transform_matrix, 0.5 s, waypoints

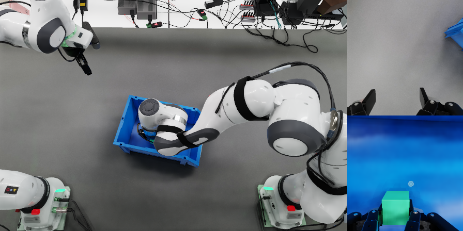R 241 59 30, -4 0 -100, -19 -98 1, 37. L 507 353 254, 0 0 -100, -86 -50 0, 74. Camera -58 -3 1037, 39 -3 -92, -1 -100 3
right matrix: 0.981 -0.192 -0.036 0.241 -0.192 -0.981 0.001 0.059 -0.035 0.006 -0.999 0.030; gripper: 0.037
left matrix: 0.503 -0.864 -0.004 0.507 -0.864 -0.503 -0.003 0.353 0.001 0.005 -1.000 0.254; gripper: 0.074

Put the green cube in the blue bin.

right matrix: 0.980 -0.201 -0.005 0.244 -0.201 -0.980 0.001 0.066 -0.006 0.000 -1.000 0.031; gripper: 0.000
left matrix: 0.503 -0.864 -0.003 0.507 -0.864 -0.503 -0.006 0.353 0.003 0.006 -1.000 0.254
